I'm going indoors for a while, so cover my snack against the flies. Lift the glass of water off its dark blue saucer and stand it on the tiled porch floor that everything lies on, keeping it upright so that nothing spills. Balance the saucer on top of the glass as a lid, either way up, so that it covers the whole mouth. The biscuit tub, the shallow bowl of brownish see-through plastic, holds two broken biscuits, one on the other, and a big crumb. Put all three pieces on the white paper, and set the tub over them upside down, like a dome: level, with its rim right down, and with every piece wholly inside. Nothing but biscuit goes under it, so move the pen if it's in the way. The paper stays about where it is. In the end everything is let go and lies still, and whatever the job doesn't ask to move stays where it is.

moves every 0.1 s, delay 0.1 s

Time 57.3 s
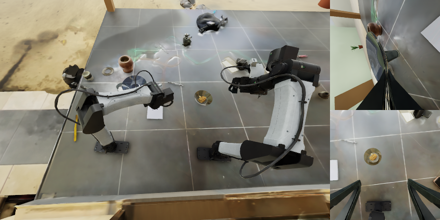C564 R595616335503589545600499495098 L466643350447551568532586461003

L449505523499481499498
L456506520499484500498
L463507517498486500498
L476511511498491501498
L485514509498495501498
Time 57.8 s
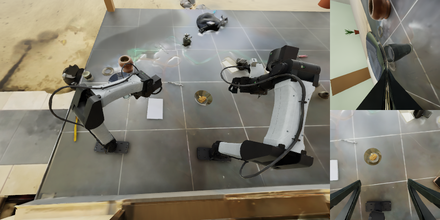C564 R595616335503589545600499495098 L448644359433551554542586471003

L492518506497498501498
L492522503496499502498
L491526500495499503498
L492527499494499504498
L492525498494499504498
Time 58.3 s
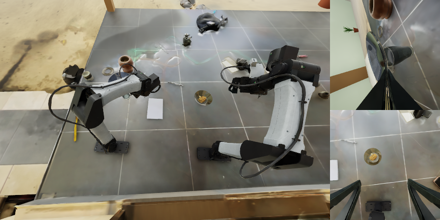C564 R595616335503589545600499495098 L447647361433551554545586474003

L492524498494498504498
L492520498495498503498
L492517499495499503498
L492515499496499503498
L492514498495499503498
